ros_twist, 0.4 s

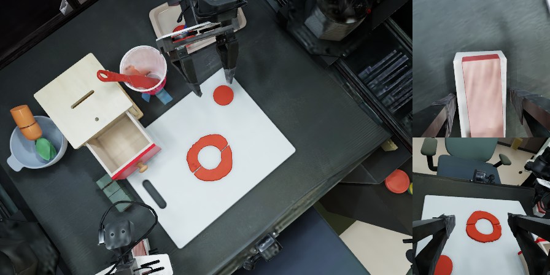R 11 -108 179, -86 30 -41, 19 94 29, 62. L -166 236 17, 13 -5 -99, -39 -92 0, 42. Camera -110 11 693, 10 -9 -99, -63 -78 0

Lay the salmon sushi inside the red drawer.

right_twist: {linear: {x: 0.000, y: 0.000, z: 0.000}, angular: {x: 0.00, y: 0.00, z: 0.00}}
right_gripper: {position: 0.062}
left_twist: {linear: {x: -0.001, y: -0.001, z: 0.009}, angular: {x: 0.00, y: 0.00, z: 0.00}}
left_gripper: {position: 0.000}
